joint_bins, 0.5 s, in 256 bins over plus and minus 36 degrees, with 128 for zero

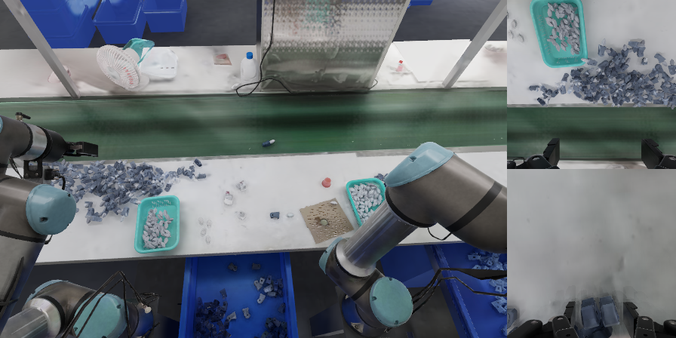R joints 39 -79 129 -140 -90 -136, 374 -638 22, 0 1 -100, -100 9 0, 55. L joints 72 -125 111 -104 -82 -15, 381 440 428, 48 -1 -88, 2 100 -1, 87. Camera -93 -2 1047, 54 -4 -84, -5 -100 1

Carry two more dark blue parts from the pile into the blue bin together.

128 128 128 129 128 127 1 128 128 128 128 128 128 255
